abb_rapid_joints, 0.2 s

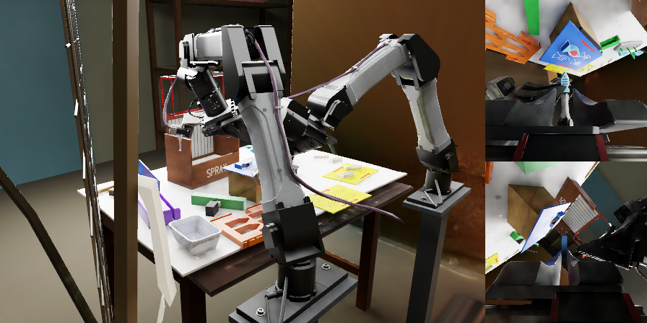R joints 71 118 87 -28 59 -76, 302 60 161, 90 -2 -44, 35 64 68, 11. L joints -18 120 116 -85 28 -63, 337 87 185, -11 -45 -88, 72 -65 24, 36. Camera -345 777 427, 68 -67 -31, -71 -71 -1
T_ROB_R: MoveAbsJ [70.6,118.1,87.4,-27.5,58.7,-76.4], vmax, fine, tool0;
T_ROB_R: g_MoveTo 11.2;
T_ROB_L: MoveAbsJ [-18.0,119.5,116.0,-84.6,27.7,-63.5], vmax, fine, tool0;
T_ROB_L: g_MoveTo 35.8;

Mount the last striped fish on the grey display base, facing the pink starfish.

T_ROB_R: MoveAbsJ [72.4,117.2,88.4,-32.7,59.7,-72.1], vmax, fine, tool0;
T_ROB_R: g_MoveTo 1.2;
T_ROB_L: MoveAbsJ [-18.3,119.2,116.1,-84.4,27.5,-61.6], vmax, fine, tool0;
T_ROB_L: g_MoveTo 36.2;
